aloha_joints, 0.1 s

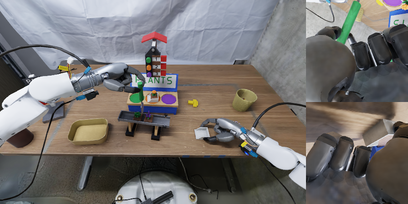R joints -77 -46 -4 -84 -19 38 5, 405 -215 15, 1 60 -80, -100 1 0, 49, tips -75 -137 221, -75 -199 222, -31 -144 124, -10 -148 122, 4 -150 110. L joints 58 56 10 -115 -13 -19 -27, 420 73 285, -24 -82 -53, 96 -28 0, 13, tips -47 149 222, -46 172 223, -23 143 133, -4 147 129, 10 155 118. Camera 42 15 612, 69 3 -73, 3 -100 -1
[1.012, 0.971, 0.177, -2.001, -0.225, -0.329, -0.475, 0.14, -0.047, 0.149, 0.222, -0.046, 0.172, 0.223, -0.023, 0.143, 0.133, -0.004, 0.147, 0.129, 0.010, 0.155, 0.118, -1.344, -0.810, -0.062, -1.470, -0.335, 0.658, 0.087, 0.52, -0.075, -0.137, 0.221, -0.075, -0.199, 0.222, -0.031, -0.144, 0.124, -0.010, -0.148, 0.122, 0.004, -0.150, 0.110]

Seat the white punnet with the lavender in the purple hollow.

[1.012, 0.971, 0.177, -2.001, -0.225, -0.329, -0.475, 0.00, -0.047, 0.149, 0.222, -0.046, 0.172, 0.223, -0.023, 0.143, 0.133, -0.004, 0.147, 0.129, 0.010, 0.155, 0.118, -1.382, -0.827, -0.029, -1.539, -0.303, 0.618, 0.113, 0.33, -0.075, -0.136, 0.221, -0.075, -0.199, 0.222, -0.031, -0.144, 0.124, -0.010, -0.148, 0.122, 0.004, -0.150, 0.110]
